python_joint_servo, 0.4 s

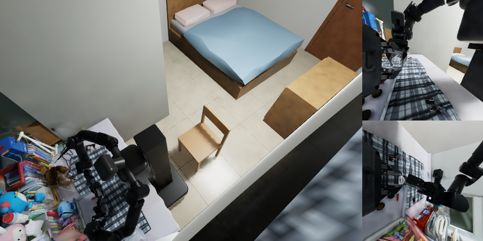R joints -72 -54 126 -104 -48 -22 17, 308 -53 157, 1 91 -42, 100 -1 0, 27. L joints -55 29 -83 -67 -61 -69 21, 307 -21 170, -42 -85 -31, 0 34 -94, 43. Camera -88 562 1846, -31 -41 -86, -80 60 0
right.servo_j([-1.254, -0.949, 2.203, -1.810, -0.842, -0.392, 0.291])
right.gripper.move(0.027)
left.servo_j([-0.968, 0.509, -1.448, -1.172, -1.061, -1.197, 0.370])
left.gripper.move(0.043)

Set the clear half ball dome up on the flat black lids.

right.gripper.move(0.020)
left.servo_j([-0.964, 0.481, -1.454, -1.147, -1.061, -1.188, 0.365])
